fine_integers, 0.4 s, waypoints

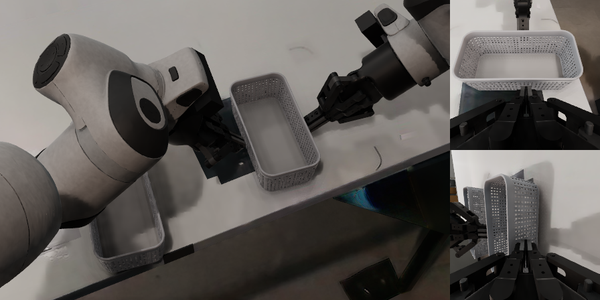R 664 -258 45, 0 81 -59, 0 -59 -81, 1. L 659 -126 51, -1 -65 -76, -100 0 2, 1. Camera 144 43 859, 52 -16 -84, -29 -96 0
66352,-25816,4505,-22047,-14,25,137,65897,-12639,5068,18145,-18003,6515,141

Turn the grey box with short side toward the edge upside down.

66778,-24981,4000,-21975,-5,-29,0,67054,-13832,4364,18065,-18059,6749,33
